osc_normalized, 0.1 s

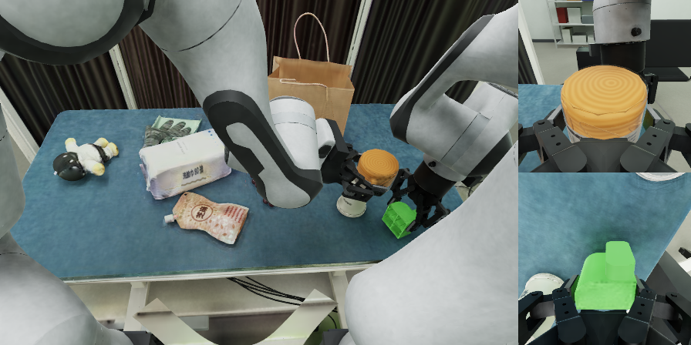R 300 -377 61, -10 23 -97, -92 -39 0, 58. L 332 -288 167, 10 -93 -35, -99 -11 0, 82. Camera -132 -22 692, 67 -3 -75, -2 -100 2

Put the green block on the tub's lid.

[-0.007, -0.058, 0.064, 0.003, 0.004, -0.030, 0.06, 0.000, 0.000, 0.000, 0.000, 0.000, 0.000, -0.65]
